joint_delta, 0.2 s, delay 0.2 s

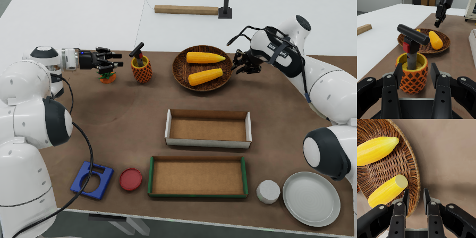R joints 10 52 1 -62 33 125 11, 795 -103 67, 14 54 -83, -22 -80 -56, 26. L joints 5 43 14 -83 -84 95 121, 754 384 149, 32 -90 -31, -94 -35 3, 48. Camera -4 16 949, 52 10 -85, 10 -99 -6

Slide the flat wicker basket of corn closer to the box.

R500500500500500500500499 L527560485570489463515499
